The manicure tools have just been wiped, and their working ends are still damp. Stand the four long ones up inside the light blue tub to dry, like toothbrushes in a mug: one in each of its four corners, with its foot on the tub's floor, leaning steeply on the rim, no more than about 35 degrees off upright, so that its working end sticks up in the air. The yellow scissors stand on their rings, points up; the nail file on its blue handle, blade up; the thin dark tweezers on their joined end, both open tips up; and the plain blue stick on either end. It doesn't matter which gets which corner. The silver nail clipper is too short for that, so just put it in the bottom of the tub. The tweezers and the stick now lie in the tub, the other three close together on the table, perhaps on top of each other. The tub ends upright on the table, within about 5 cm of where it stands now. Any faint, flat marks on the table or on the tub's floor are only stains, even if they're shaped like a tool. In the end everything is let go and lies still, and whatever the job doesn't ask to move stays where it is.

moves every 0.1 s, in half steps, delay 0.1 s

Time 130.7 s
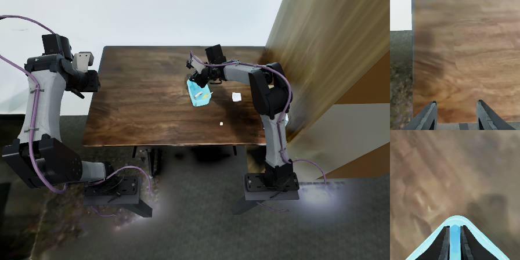C563 R492699420435567536549500587009 L406656374501587550600498501034

R486498512505498507500
R487500508503500506500
R489498509503500506500
R491492509503500504500
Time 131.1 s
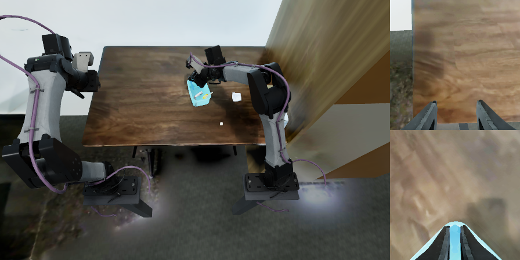C563 R491700421434566537548499588009 L406656374501587550600498501034

R493492507
R495494505
R495494505
R495494505
R495494505
R495494505
R495492505
R495494505
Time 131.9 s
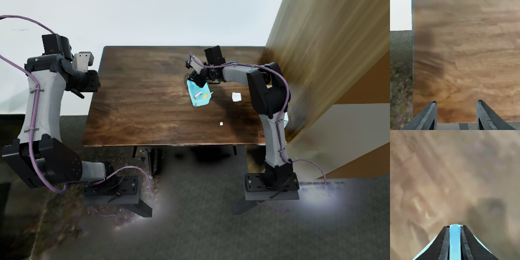C563 R490699421433565537548499588009 L406656374501587550600498501034

R495494505
R495494505
R497492506
R497490506
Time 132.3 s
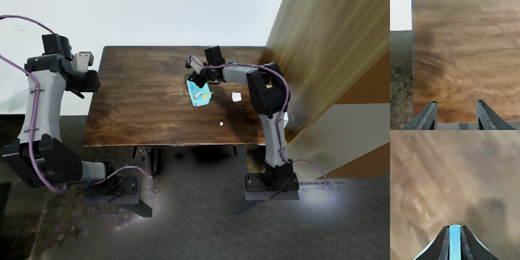C563 R490700421433565537548499588009 L406656374501587550600498501034

R497490506
R497490506
R501496504
R504502501500500500500
R506506499
R508510497496502497500
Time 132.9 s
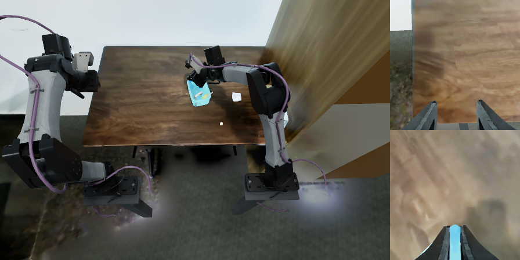C563 R490699421433564537548499588009 L406656374501587550600498501034

R508510497
R510510497
R510510497
R510510497
R508510497
R508510497
R508510497
R508510497
R508510497
R508510497
R508510497
R506510497
R505510495
R504508497
R504508497
R504508497
R504508497
R504508497
R504508497
R504508497
R504506497
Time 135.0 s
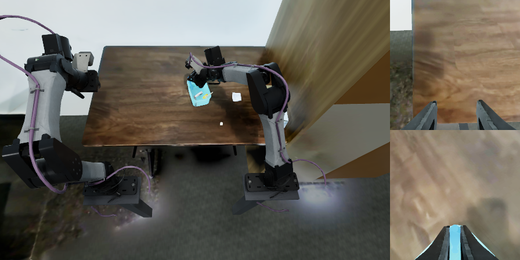C563 R490700421433565537548500588009 L406656374501587550600498501034

R502504498
hold
hold
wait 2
R502500502500500500525
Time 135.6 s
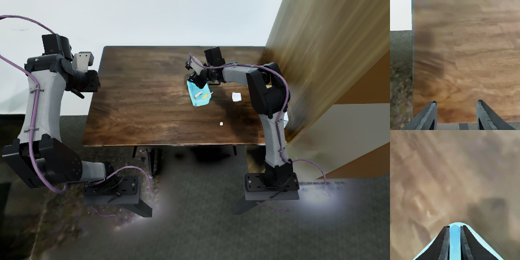C563 R490701420434565536548500588009 L406656374501587550600498501034

R502498502500500500525
R500500500500500500516
hold
hold
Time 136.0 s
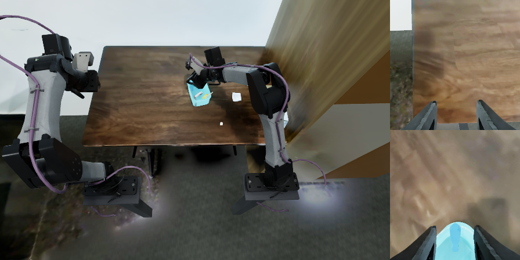C563 R491701420434566536548500588033 L406656374501587550600498501034

hold
R504480499
R507460493
R510414489
R514366488
R530330490504510503500
R543312494506518503500
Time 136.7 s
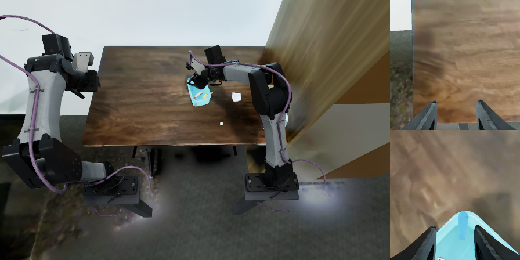C563 R492697417436569533548504588033 L406656374501587550600498501034

R586348477494538497500
R620394460483554492500
R643424444476564487500
R648436437472566486500
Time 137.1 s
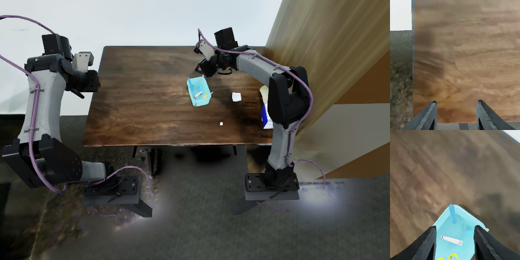C563 R504675414443570542563504578033 L406656374501587550600498501034

R614440451479554489500
R583442465489540492500
R547468478493522495500
R524486489496512497500
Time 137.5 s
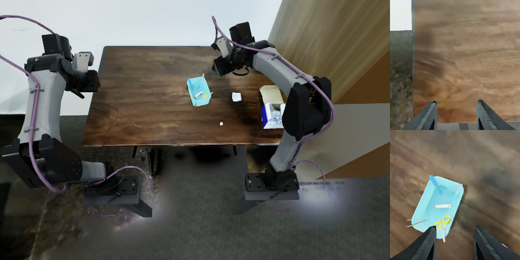C563 R520668408458578547580507559033 L406656374501587550600498501034

R512494498498506498500
R506496503500502500500
R506494503
R504494503
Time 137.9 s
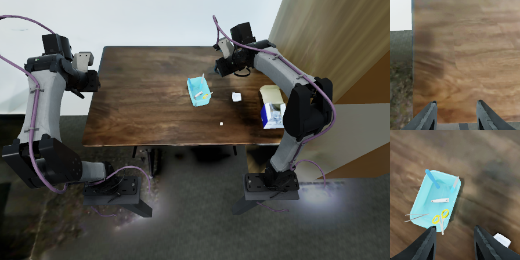C563 R522669407461580546582508556033 L406656374501587550600498501034

R504492503
R504494503
R504494503
R504492503
R502492502
R502492502
R502492502
R502492502
R502492502
R502492502
R502492502
R500492502
R500492502
R498492502
R498492502
R498492502
R498492502
R498492502
R498492502
R498492502
R498492502
R498494502
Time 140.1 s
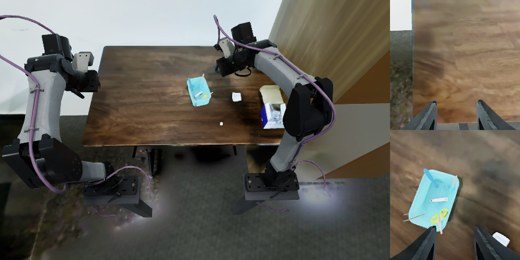C563 R522669407461580546583508556033 L406656374501587550600498501034

R498494500
hold
hold
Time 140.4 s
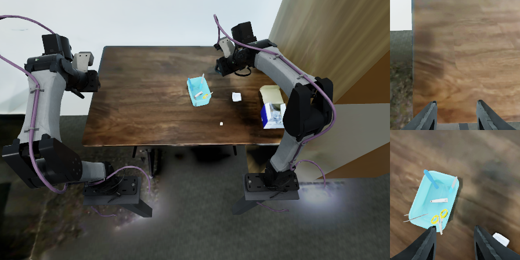C563 R522668407461579547583508556033 L406656374501587550600498501034

done
